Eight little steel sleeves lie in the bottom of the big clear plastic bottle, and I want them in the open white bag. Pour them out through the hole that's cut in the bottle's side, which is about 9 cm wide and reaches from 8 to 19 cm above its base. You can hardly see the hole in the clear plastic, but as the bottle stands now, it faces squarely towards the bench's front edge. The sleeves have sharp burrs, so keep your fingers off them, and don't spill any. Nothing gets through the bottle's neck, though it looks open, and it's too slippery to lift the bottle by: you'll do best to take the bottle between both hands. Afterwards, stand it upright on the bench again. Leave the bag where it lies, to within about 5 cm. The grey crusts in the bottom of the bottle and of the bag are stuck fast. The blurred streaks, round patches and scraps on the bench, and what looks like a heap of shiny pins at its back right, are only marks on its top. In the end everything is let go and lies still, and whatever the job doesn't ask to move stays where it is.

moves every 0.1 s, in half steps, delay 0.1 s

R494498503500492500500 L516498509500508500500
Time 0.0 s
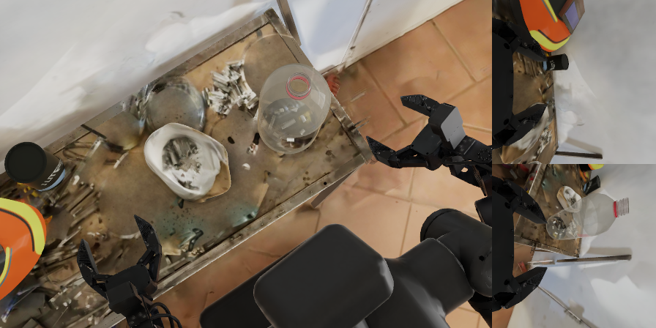C580 R566802328439559552566502575103e631759215 L433798276459526587590500543103e501775144

R489496507501484503500 L531498518497516501500
R485492514502476504500e553484557 L549494531496526502500e430494482
R481492517501472505500e561480571 L560490540496534502500e416496485
R492500509500480500500 L544494528496526502500
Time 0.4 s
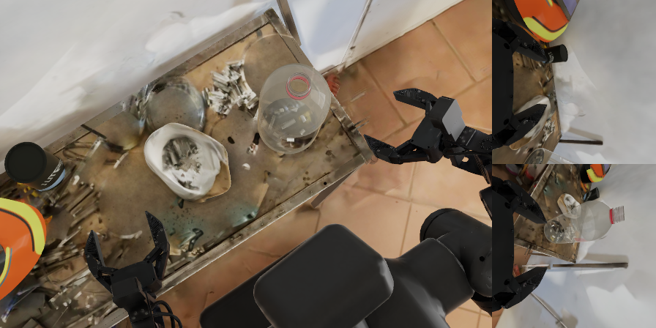C580 R562800330430557544556504583103e636758222 L440798281470527591595501531103e494774143

R491498511499480502500 L544492528497524501500
R482492515500472504500 L556492535497530501500
R490494517503480502500 L541490529499522502500
R490492517502480504500 L541490529498522503500
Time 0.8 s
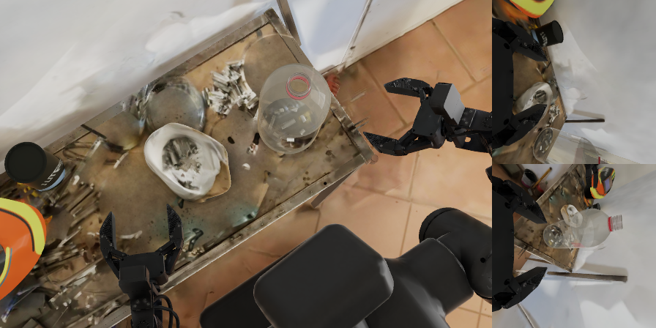C580 R560799332423556532541505591103e643757233 L450797286487530595599502513103e484775143

R482492515500474504500 L559492535496530502500
R488494516501480503500 L543488530499524502500
R486494515502480504500 L541488529499524502500
R482494515501474505500 L554492534496530502500
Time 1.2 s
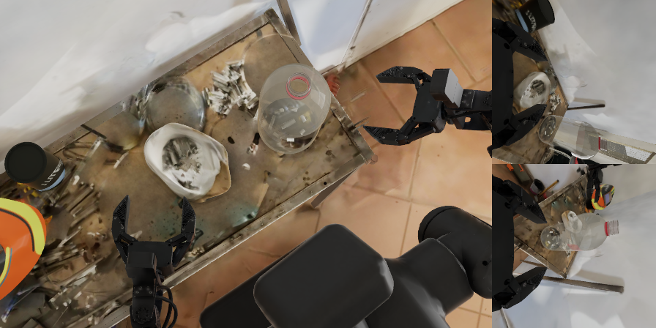C580 R557798334417553518524505597103e646758245 L461796292505532595600502494103e474778148

R486494515501480503500 L539492528498522503500
R486494515501480503500 L540490531499522502500
R480492514500472504500 L554494534496530500500
R486494515501480503500 L538490530499522502500e445508542
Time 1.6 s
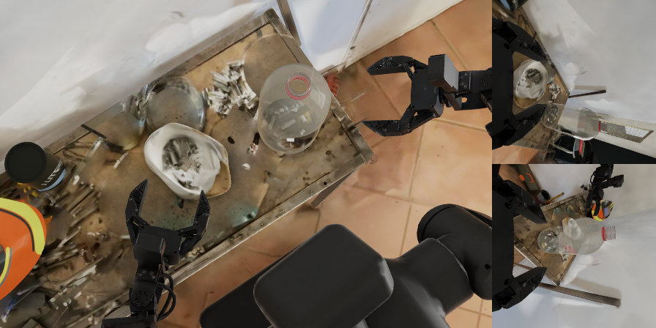C580 R554796336414551505509505599103e647758255 L470795297520534592597502478103e466780154

R486494515502480504500 L536488530500522504500e446506547
R481494512501472505500 L551494535496530502500
R485494514501480503500 L538490530499524502500
R485494514501480503500 L536486533501522503500
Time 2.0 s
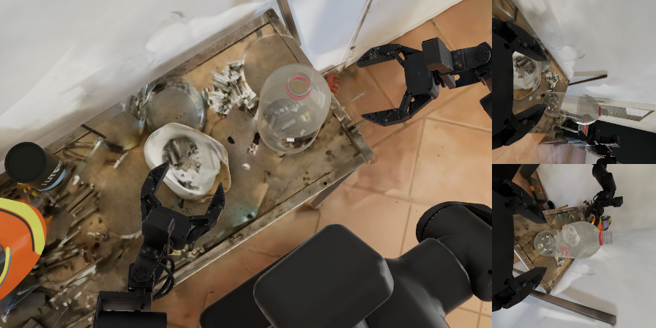C580 R551795338413549491492504600103e646758268 L479794303536536586592502461103e456782164

R480492511500472504500 L551492535496530502500
R486494512501480503500 L538492530498522503500
R483494513502480504500 L535488532501522503500
R478494510501474505500 L551494535496530502500
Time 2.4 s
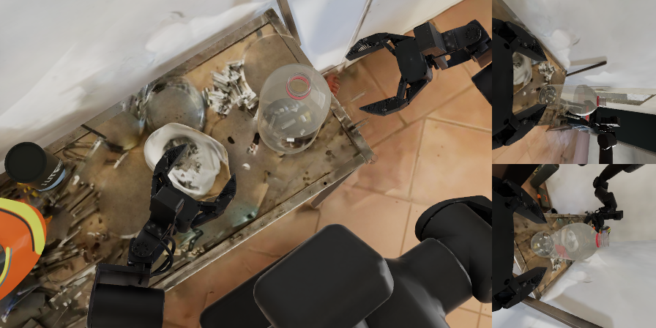C580 R547794340415546476475503597103e644756280 L489793308552538577583502444103e448783177

R484494511501480503500 L536492530499522502500
R482494510501482503500 L532484533501520503500
R482494508500478504500 L541494529499524502500
R482494508501480503500 L539490532499522502500
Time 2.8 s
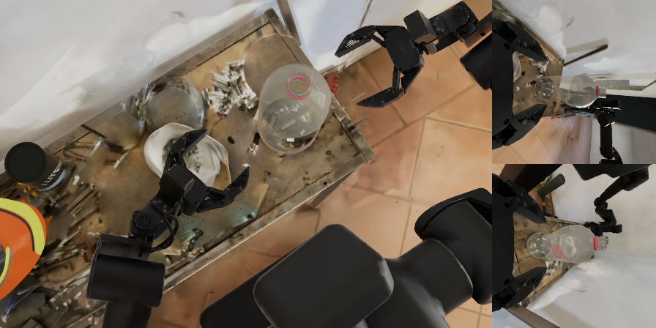C580 R544793341418545464461502592103e640755289 L497793313562540567573501432103e445783188

R483492509501484503500 L530490527499518502500
R485494505502486504500 L526492522499514502500
R487496506502488504500 L521496519499512502500
R488496505501490503500 L517496515499510502500
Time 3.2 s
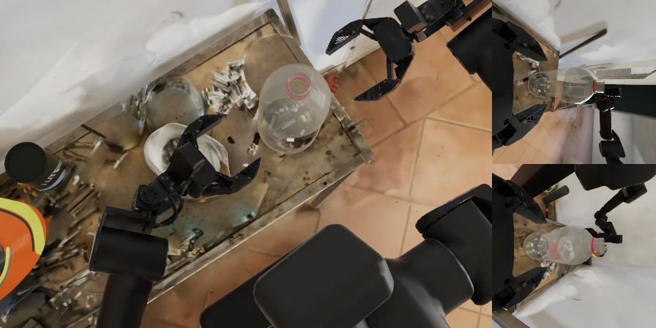C580 R542792341422543455451501587103e635756296 L503792317570541558564500423103e443783199

R491496504500494500500e489494519 L512496512499508502500
R494498503e499486513 L508498507
R496500502500496500500 L505500508500504500500
L508500507
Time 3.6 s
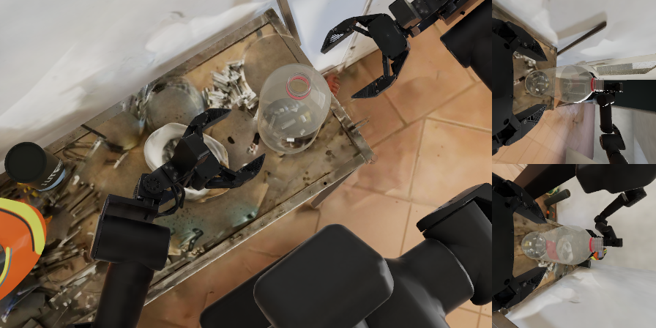C580 R540791342424543451447501585103e633756300 L506792319573542554560500420103e442782204

R495498501501496503500 L509498508500506500500
R496500500502494501500 L510498506500506500500
R495500501e494492515 L507498509500504500500
R496498502e498488511 L504498505
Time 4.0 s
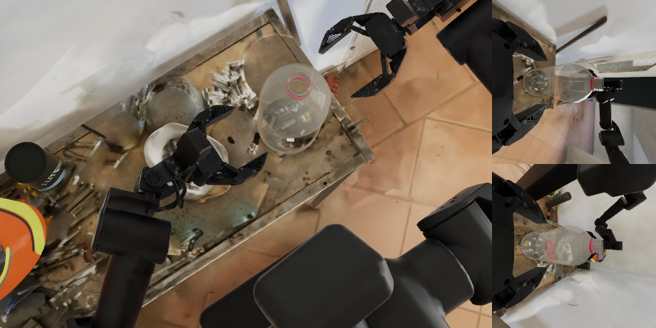C580 R539791342425542449444500583103e631756301 L508791320575542552557499418103e442782206

hold
hold
hold
R491500492499498502500 L514500508
R480500483 L528500516501502503500
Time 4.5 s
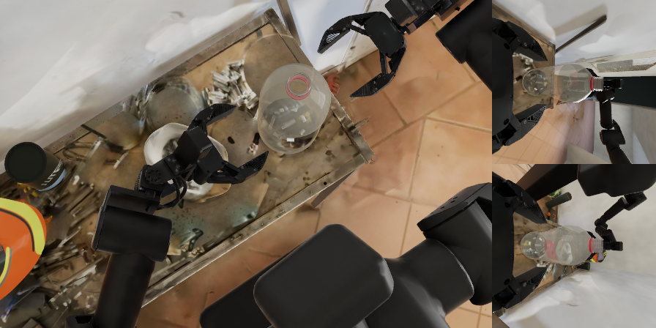C580 R539791342425543449444500583103e631755302 L508791321575542551557500418103e443782207

R483502485 L522500510
R488502486 L516498512
R486502485 L517500515
R484502484 L520500514
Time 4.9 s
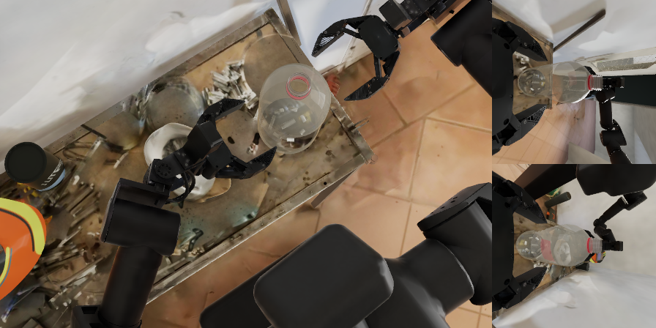C580 R536791340425542449443499582103e631756302 L512791323575543551556500417103e444782211

R487502487e504490505 L517500510
R490502489e504488505 L511500509
R495500492 L508500507
R495500492 L506502506
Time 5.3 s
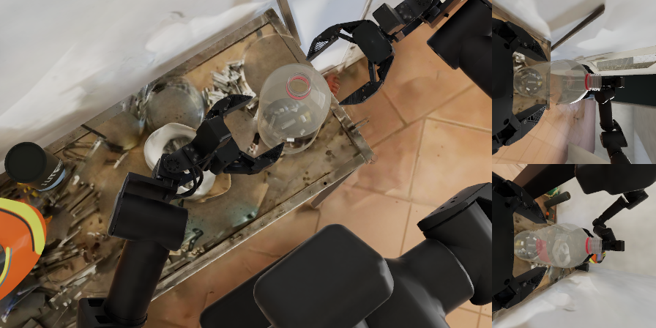C580 R533791338425542449443500582103e632755302 L516791325575542551556500417103e446782214

R492500493 L506502506
R491500492 L508502507
R492500490 L508502507
R492500493 L506502506
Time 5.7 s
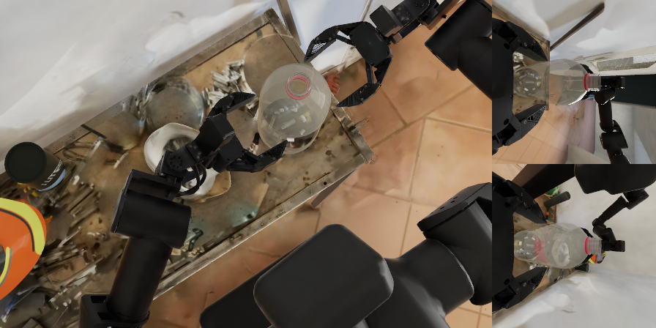C580 R532791337425542449443500582103e632755302 L517791326575542551556500417103e447783215

R498502496 L502500504
hold
hold
hold
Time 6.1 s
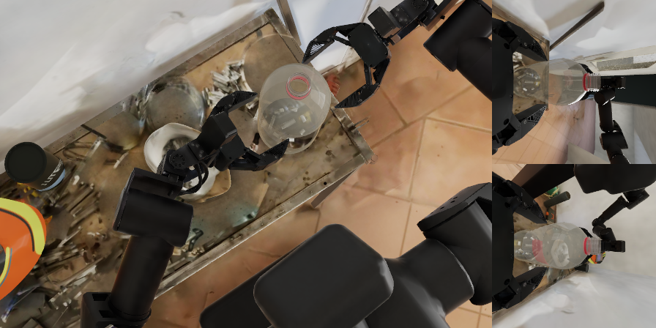C580 R532791336425542449443500582103e632755302 L518791326575543551556500417103e447783216

R499500497500500500492 L499502502500500500492
R498500496500500500492 L502502501500500500492
R498500496498500499484 L502500501500500500484
R498500499498500499484 L502500501500500500484
R500498500500500500487 L502500501500500500487
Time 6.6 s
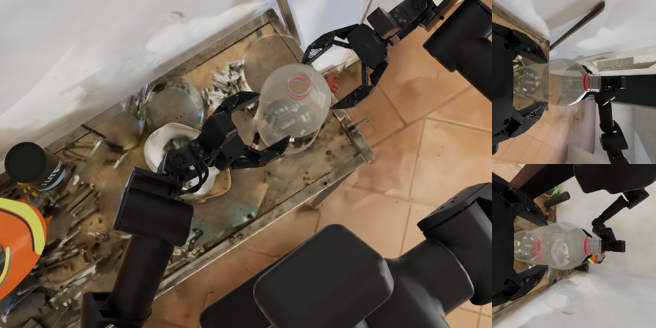C580 R531791336425542449443500582093e632755302 L518791327575543551556500417093e447783216

R499498497499498502492 L503500499500500500491
R499498497499498502493 L503500499500500500492
R498500496500500500493 L503500499500500500492
R492466493503500502490 L510466506503500502490
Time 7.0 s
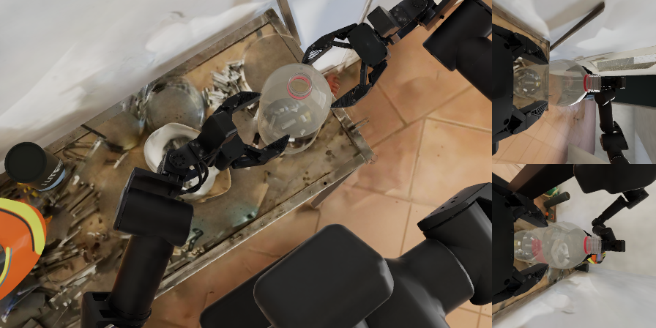C580 R531791336425542448443500582090e632754302 L518791327575543551556500417091e447782216

R491432492507498504490 L514434508507500504490
R485408486515496514504 L510406503519500507490
R480410479521494519500 L501400494526502511490
R468424467526494522500 L485412477532504517490
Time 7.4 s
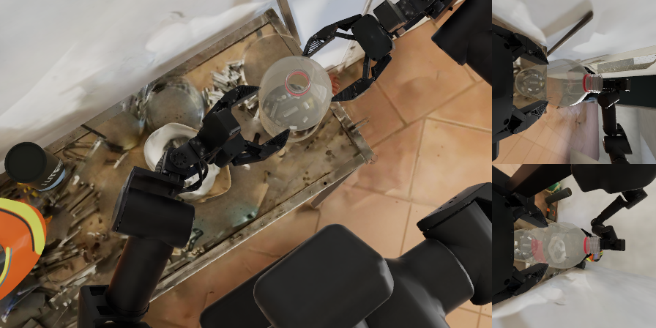C580 R530778337423543454445489583089e635749302 L516779327570544556558510419090e444780217

R459436459531494523500 L473424468534504520490
R451460450532494524500e504524477 L463448457536504521490
R444476446531494523500e498540476 L457466454536504521490
R462488459516496516500 L475486467521504512490
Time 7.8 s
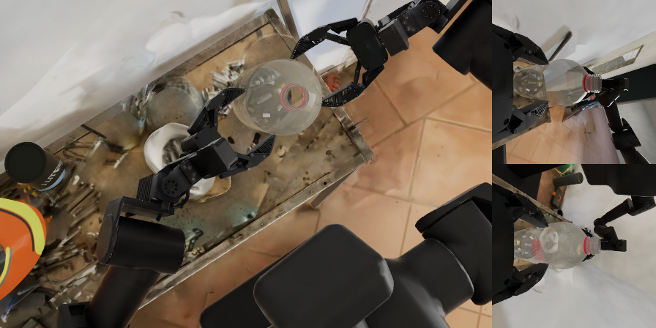C580 R522769332417541462447465577089e637749299 L508770322564541565555535424090e437777210

R460496458515496514500 L475496467519504511490
R447502452522496518500 L461502461524502514490
R452502451519494516500 L467504462521502512490
R452506451517494515500 L468510460519502511490
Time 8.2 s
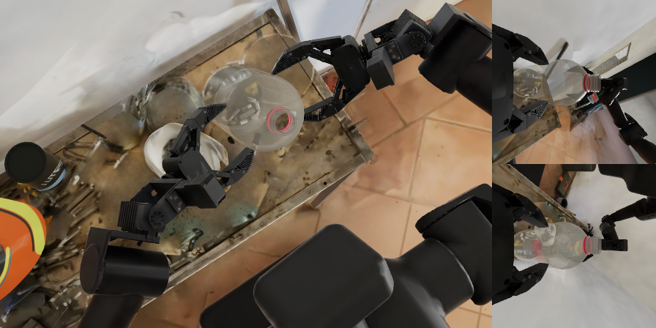C580 R513770327413538467451449571089e636756296 L499769316560537570550551430090e432773195

R443508448522494518500 L460512458524502514490
R448512446518494517500 L463516460520504514490
R449514444518494517500 L463522460520504514490
R445516444521494519500 L458524457524502514490
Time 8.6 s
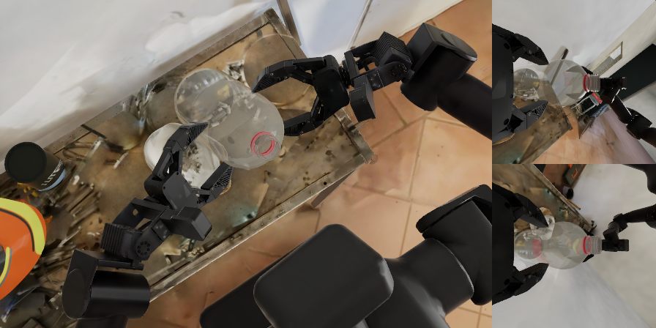C580 R503773321410534473457434562089e632762294 L489772310557532576543566439089e429767180

R451516445519494516500 L464524458519502511490
R453522446518494517500 L465530461518502513490
R452526448523494520500e462552473 L464532463523502516490
R461526452517492515500 L474532466518502513490
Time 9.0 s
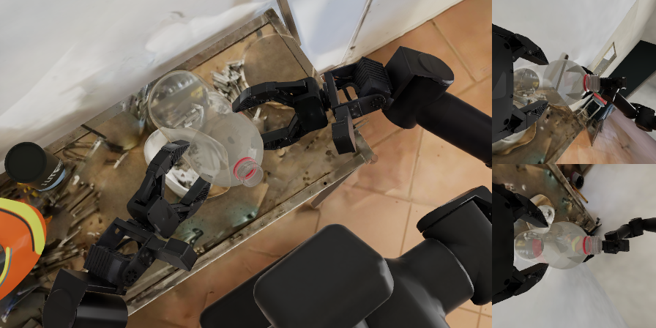C580 R494777314406527477465421549089e627770291 L480777304553526581535580451089e428760168

R469524458515492514500 L481530473514502511490
R473522463517494515500 L485526477517502510490
R476522465513494513500 L489526480516502509490
R482516468509496512500 L494520483512502507490
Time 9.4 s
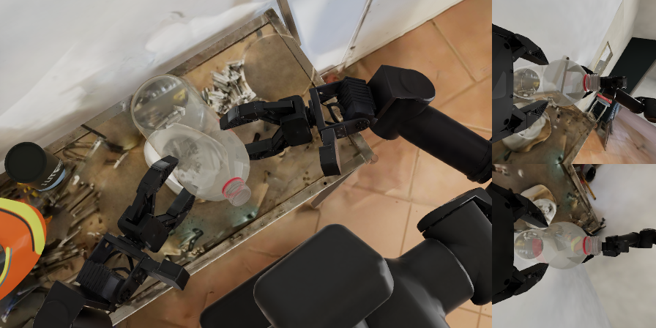C580 R487784310405522479472411537089e622777287 L473784299551520584526589463089e428756164

R487508474505496508500 L500512488507502504490
R491508476503496506500 L503510490506502501490
R492506479505494508500 L505508491508504502490
R493506480505494508500 L507510492508504502490
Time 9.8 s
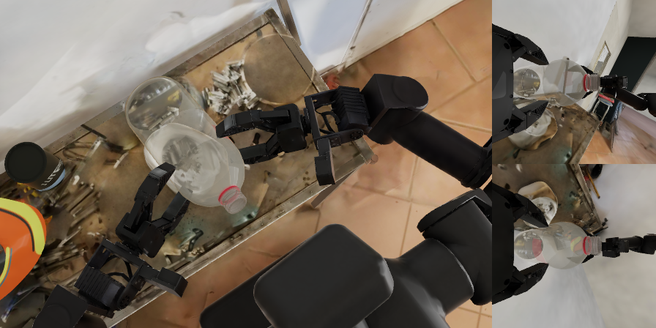C580 R486787308404519480475409533089e620779285 L472786298550518585523591467089e428756163

R492504482505496508500 L509506496506502501490
R492504482503496506500 L511506497505502503490
R493504480503496506500 L512506495505502503490
R494504478504496505500 L511506493506502501490
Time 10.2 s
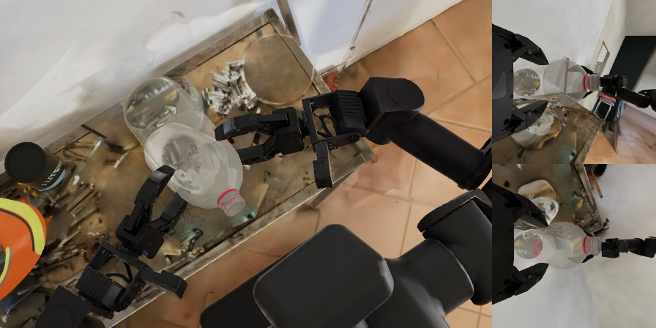C580 R485789308403517481478407529089e619780284 L471789298549516586520593470089e429757163

R494500478502496504500 L513502494
R496496479 L515498495
R498494480498494503500 L515496495
R498494480498494503500 L515496495
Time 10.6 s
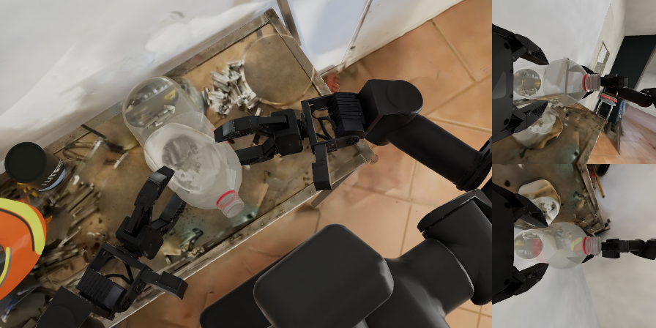C580 R485790308403517481478406527089e618781284 L470790297548515586519594472089e430758162

R497494482 L516494496
R499492483 L516494496
R499492483 L516494496
R499492483 L516494496
R497492482 L516494496
R497492482 L515494495
R499492483 L515494495
R499492483 L516494496
R497492482 L516494496
R507512465512496512500 L524512479514504508490
R514530448525498521500 L532532461527506518490
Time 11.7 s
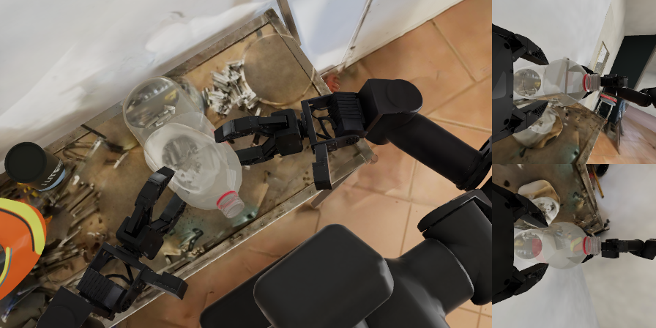C580 R485791307403514482482404523089e618781282 L471790297548513587516596477089e431759162

R521548445528496523500 L537550457528506519490
R519546456525496521500 L535548465528504516490
R513528470513496513500 L528530477517504507490
R510520476513496513500 L522522483515502506490
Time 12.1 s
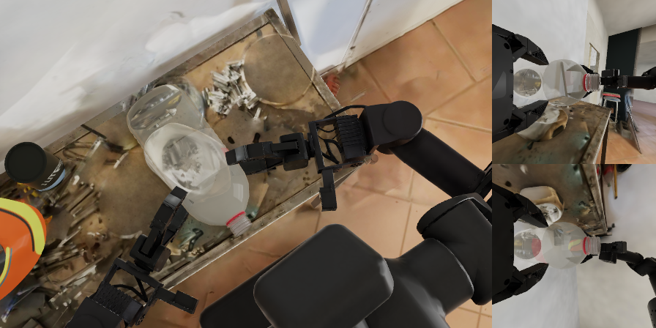C580 R489800301402505483494400505089e619783275 L474800290548504588503600494089e435762159

R507518476518496517500 L523520485519502511490
R506520478513498513500 L523522488517502507490
R502514480512498512500 L522516490515502506490
R502510480512498512500 L521512492514502508490
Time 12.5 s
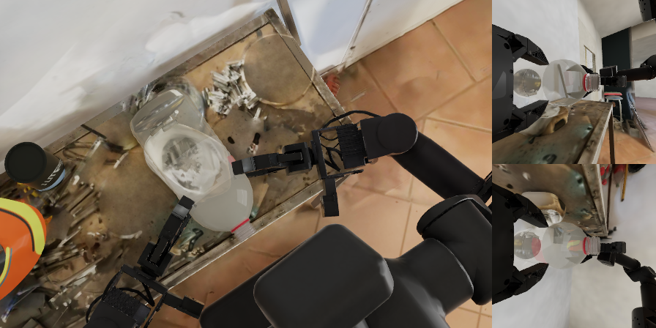C580 R490804299402499482502400493088e619784272 L476803289548498588494600505089e438765159

R501508482508498510500 L520508493510502506490
R502506480508498510500 L519508491511504504490
R501506479510496511500 L519506491515504506490
R499502483507498509500 L517504494510502503490
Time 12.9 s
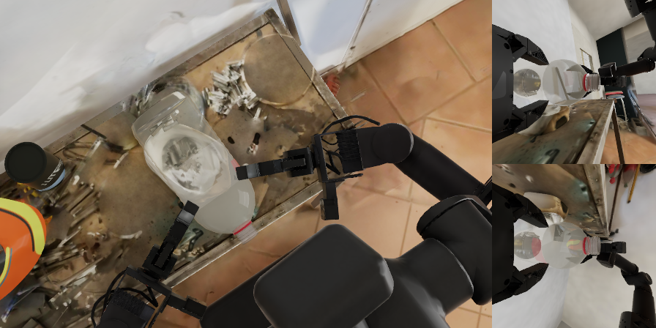C580 R491806298402494482509402484088e619785270 L477806288549494587488598514088e440768159

R497498485505498508500 L518498497507502504504
R500498481507496509500 L517498494510502506500
R500498481508496510500 L517500494511502504490
R500500481507498509500 L517502494510502503490
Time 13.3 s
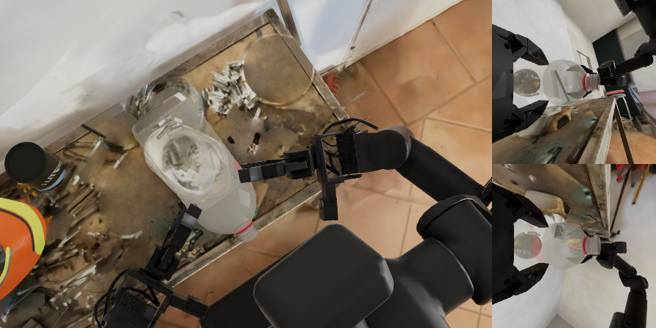C580 R492806298402490481514404476088e619785270 L477806287549489587482596522088e442769159

R500498481507498509500 L519498495510502503504
R498498480507496509500 L517498494509502505500
R498498480507496509500 L516498496509504505490
R497498482508496507500 L516498496511504504490
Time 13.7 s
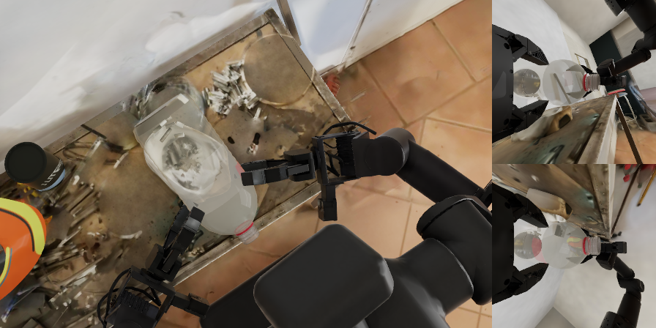C580 R492807297403487481519406471088e619785269 L478806287549487586478594527088e443771159

R497496485508498510500 L515498497511502504504
R497496485507498509500 L515496497510502506500
R496496484501496505500 L514496496506502501490
R496498484 L514498496
